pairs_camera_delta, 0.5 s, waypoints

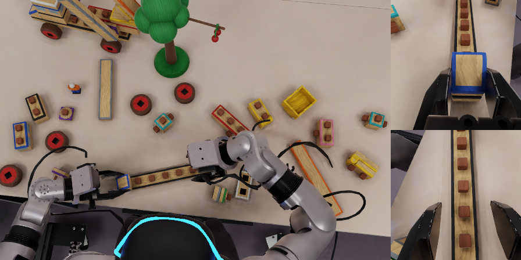R -6 85 878, -69 33 65, -21 -94 26, 48. L -164 120 878, 89 -5 46, 19 94 -28, 31. Camera 917, 0 -27 -96

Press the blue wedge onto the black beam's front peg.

R: position x=+0 y=+0 z=+0 grip=+1 | L: position x=-3 y=+3 z=+7 rotation rx=-1.4 ry=-1.5 rz=+0.0 grip=-31
